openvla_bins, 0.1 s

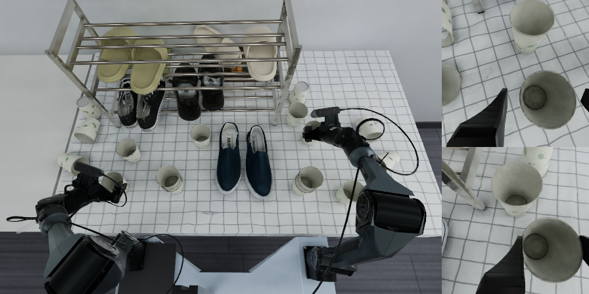R 342 -64 880, -5 -22 97, 99 -13 3, 72. L -366 116 804, 21 -19 96, 94 30 -15, 98. Camera 869, -2 -41 -91

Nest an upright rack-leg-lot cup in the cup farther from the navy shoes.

128 128 126 128 128 128 180 128 125 125 128 128 128 253
